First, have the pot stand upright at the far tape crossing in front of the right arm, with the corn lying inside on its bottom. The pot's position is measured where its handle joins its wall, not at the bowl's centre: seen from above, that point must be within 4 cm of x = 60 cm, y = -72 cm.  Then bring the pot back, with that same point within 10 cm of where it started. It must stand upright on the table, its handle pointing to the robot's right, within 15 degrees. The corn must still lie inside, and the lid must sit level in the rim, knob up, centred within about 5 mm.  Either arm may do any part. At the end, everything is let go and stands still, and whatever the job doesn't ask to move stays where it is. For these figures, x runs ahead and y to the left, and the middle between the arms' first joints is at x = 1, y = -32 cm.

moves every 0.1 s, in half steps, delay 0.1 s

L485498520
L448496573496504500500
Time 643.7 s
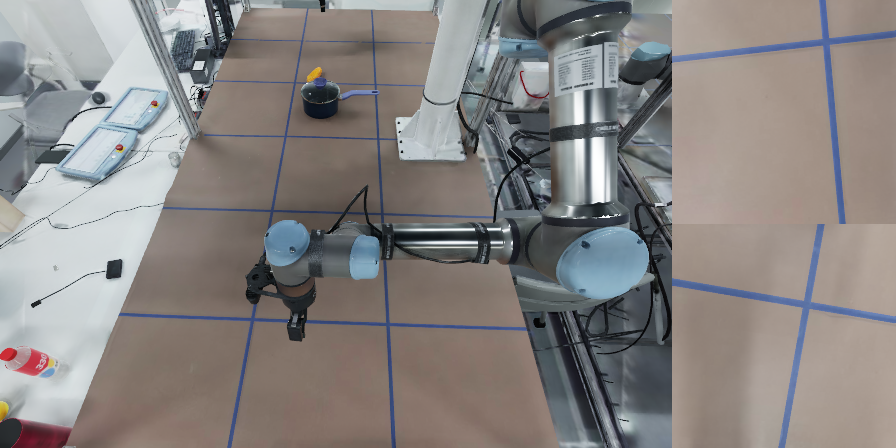C555 R485705739507599508487493599088 L482701327503600493513506599088

L398494661492508498500
L354494776488512498500
L373496749490510498500
L409498694494508500500
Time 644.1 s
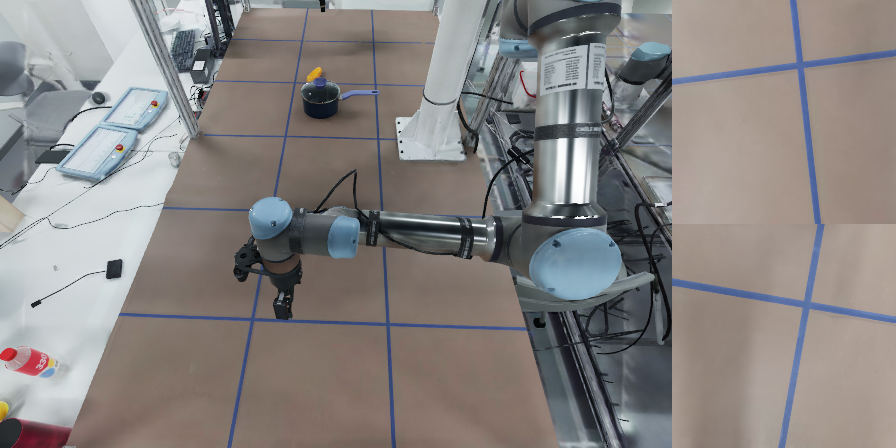C555 R485705739507599508487493599088 L472700342504599491516509598088

L411500770494510500500
L438500712496508502500
L437502842496512502500
L456502781498510502500
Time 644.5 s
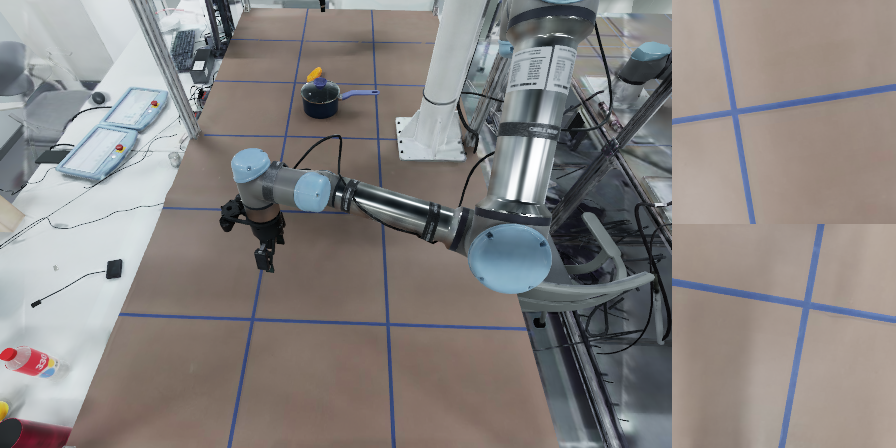C555 R485705739507599508487493599088 L460700375503599487520512597088

L472502717498508502500
L495500814500510502500
L503500748500508502500
L506498702502506502500
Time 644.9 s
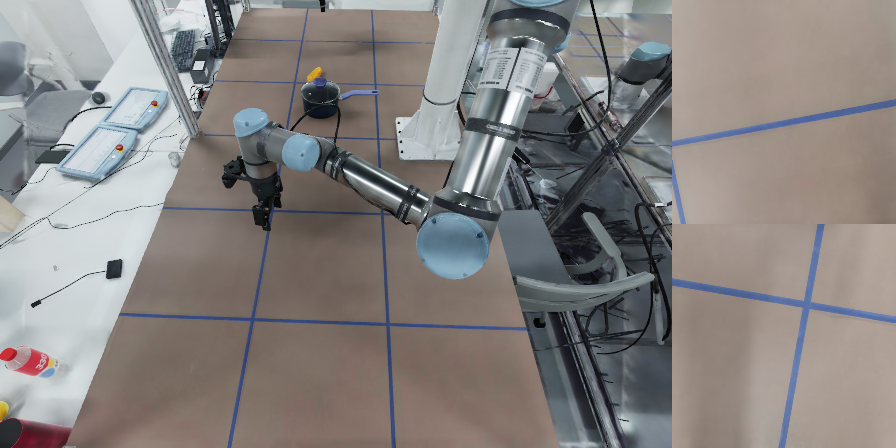C555 R485705739507599508487493599088 L456701404502599487523513596088

L542492801506508502500
L539494739504506502500
L586482851508510502500
L576484778508508502500
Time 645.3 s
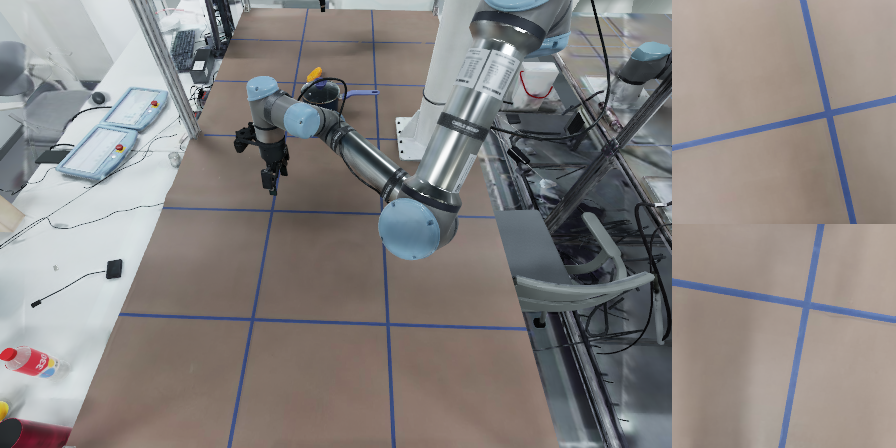C555 R485705739507599508487493599088 L460700439501599488526511596088

L564484710506506502500
L601472757510506500500
L583476694508504500500
L621462749512504498500
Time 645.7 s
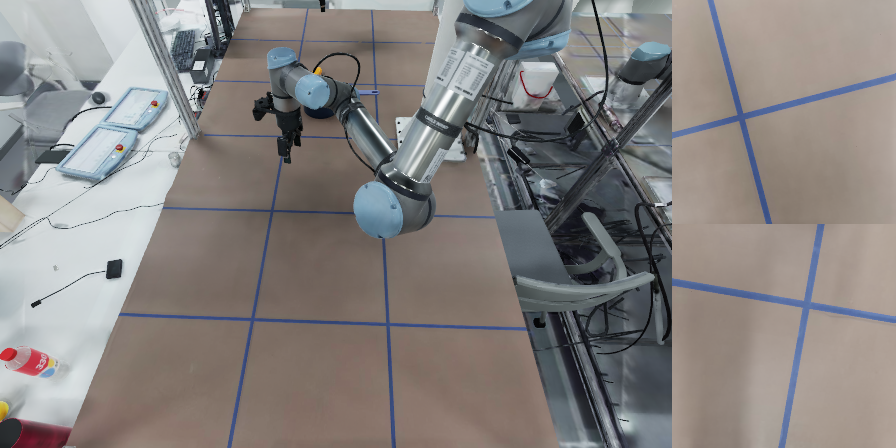C555 R485705739507599508487493599088 L468699466500600491529509595088

L599470691510502500500
L615462699512502498500
L602464665510502498500
L577472620508502498500
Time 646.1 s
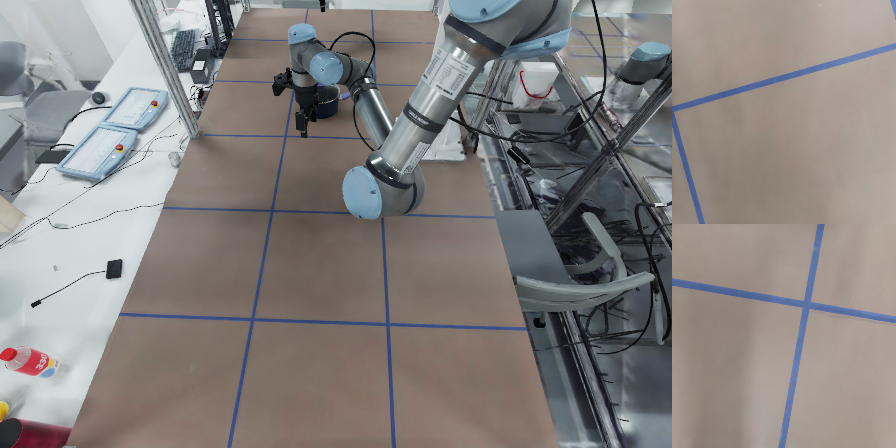C555 R485705739507599508487493599088 L481695492501600495530505595088

L550480577
L529488543
L513494520
L508496510
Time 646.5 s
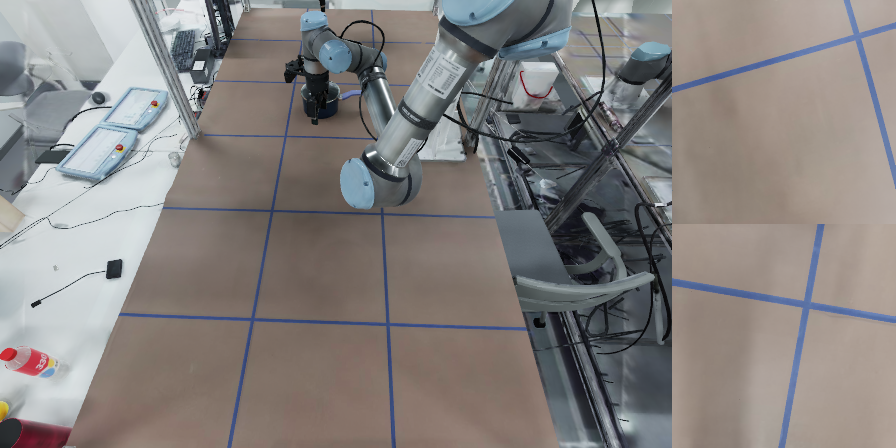C555 R485705739507599508487493599088 L488692503501600498530502595088

L504498504
L500498502
hold
hold
